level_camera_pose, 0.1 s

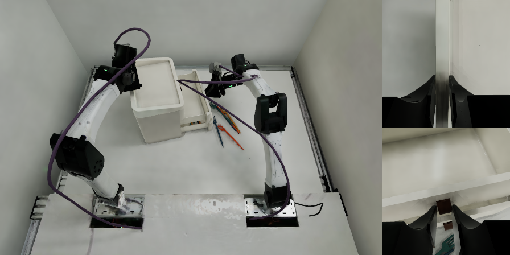R 72 832 666, -94 34 -5, -4 4 100, 19. L -239 688 591, -18 70 69, 97 0 25, 15. Camera 950, 0 87 50, 100 0 0
R518708416406534495496504600019 L440672398482570569597500525015

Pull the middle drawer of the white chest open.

R518708417406534495496502600034 L441673398482572567597501525000
